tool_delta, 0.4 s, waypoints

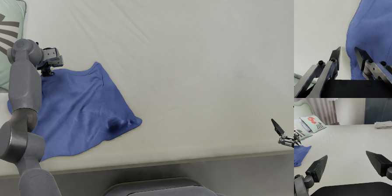R 453 1069 232, -47 25 84, 87 1 49, 88. L -405 1335 483, 2 99 17, 20 16 -97, 32. Camera 1357, 0 97 26, 100 0 0

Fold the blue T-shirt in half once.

L501501508500500500468
